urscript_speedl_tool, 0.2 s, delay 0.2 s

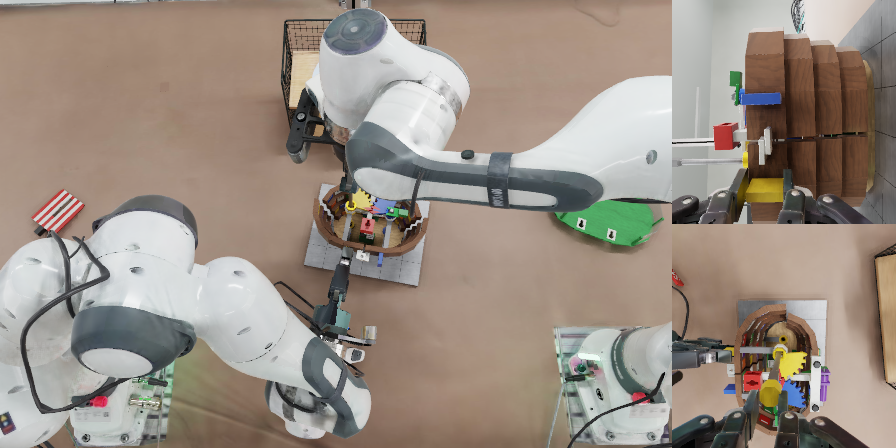R 14 761 349, 2 100 0, 19 0 98, 18. L -6 944 254, 25 -5 97, -2 100 6, 28. Camera 1065, -3 95 32, 100 3 0

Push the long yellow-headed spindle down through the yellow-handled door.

speedl(in_tool([0.002, -0.001, 0.024, 0.00, 0.00, 0.00]), a=5) # right
rq_move(254) # right
speedl(in_tool([-0.001, 0.002, -0.001, 0.00, 0.00, 0.00]), a=5) # left
rq_move(254) # left
